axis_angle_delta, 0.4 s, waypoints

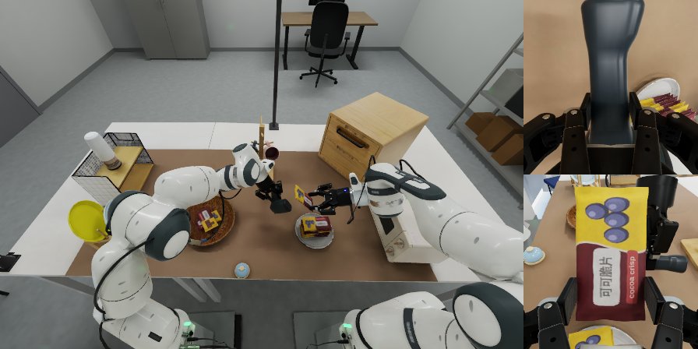R 416 -178 209, 11 91 -41, 99 -13 -1, 66. L 510 -42 90, -12 -46 -88, 12 -89 44, 43. Camera -81 17 964, 65 1 -76, 1 -100 -1

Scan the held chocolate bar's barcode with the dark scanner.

right position: 0.0 0.0 0.0; gripper: 2.6
left position: 0.2 -0.6 1.1; rotation: -0.80 0.27 -0.53 1.9; gripper: 0.3
